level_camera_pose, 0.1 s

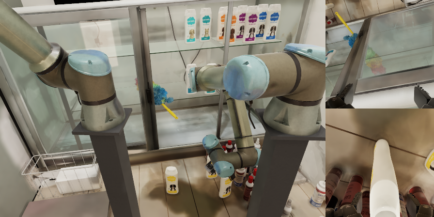R 308 881 795, 39 90 17, -41 0 91, 66. L -245 -48 978, 5 89 45, -99 -1 13, 88. Camera 1048, -3 48 87, 100 6 0
R577720449539590517459500591066 L439488494505589545401499513088

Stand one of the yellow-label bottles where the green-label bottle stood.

R578722449539590517459500591031
